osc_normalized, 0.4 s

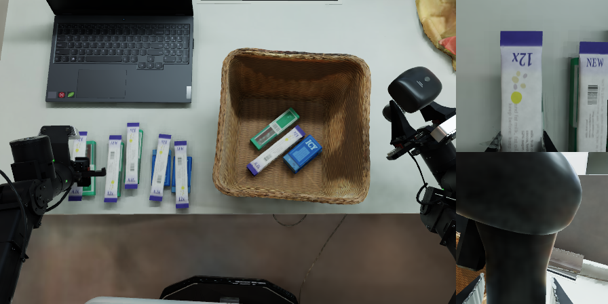R 496 -295 224, 81 57 17, 58 -82 0, 46. L 360 365 68, 41 2 -91, 7 -100 1, 28. Camera 214 24 914, 23 1 -97, 6 -100 0

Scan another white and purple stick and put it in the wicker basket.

[0.000, 0.000, 0.000, 0.000, 0.000, 0.000, 0.98, 0.000, 0.000, 0.002, 0.006, 0.003, 0.012, 0.53]
